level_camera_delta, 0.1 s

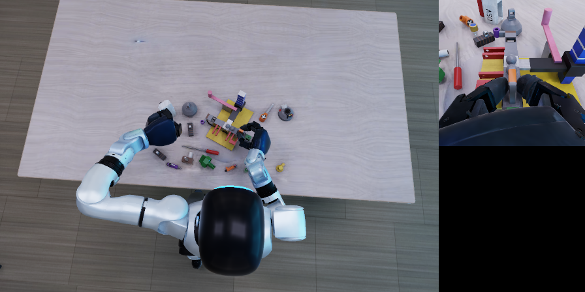R 76 925 268, -74 50 44, 51 -1 86, 7, tips -15 84 124, -14 98 123, -51 51 53. L -177 808 270, -15 68 72, 98 20 1, 26, tips 2 66 126, 3 98 132, 43 43 56. Camera 996, 0 97 23, 100 0 0

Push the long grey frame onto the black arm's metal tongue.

R501500503500500501493t500500500 L500500500500500500506t500501500i500500500
